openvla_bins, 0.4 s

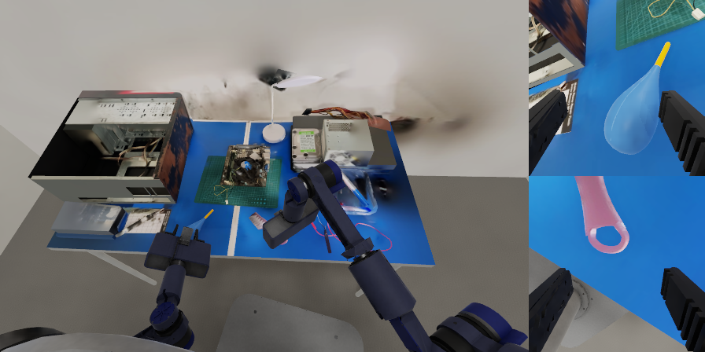R 69 173 736, 1 51 86, 83 -48 28, 50. L -232 164 748, -13 -38 92, 92 30 26, 52. Base. Head 16 56. Camera 776, -6 -57 -82

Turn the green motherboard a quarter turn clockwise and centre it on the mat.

182 118 81 171 122 159 156 156 81 140 73 138 111 161 128 128 128 128 128
